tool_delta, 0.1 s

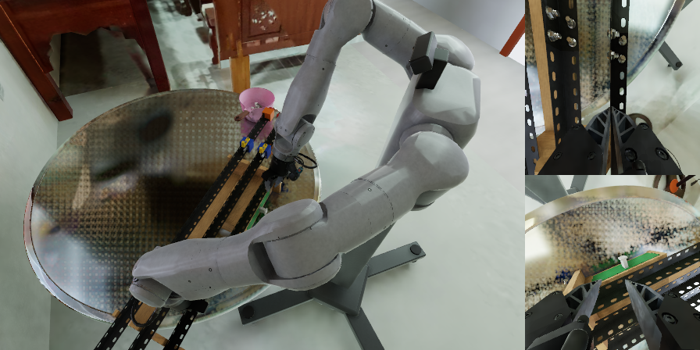R 32 819 598, -25 96 -14, -68 -27 -68, 36. L -196 837 216, 3 100 5, 91 -1 -40, 2. Camera 940, 0 78 62, 100 0 0

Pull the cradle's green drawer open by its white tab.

R513514519508495483501 L500500500500500500498
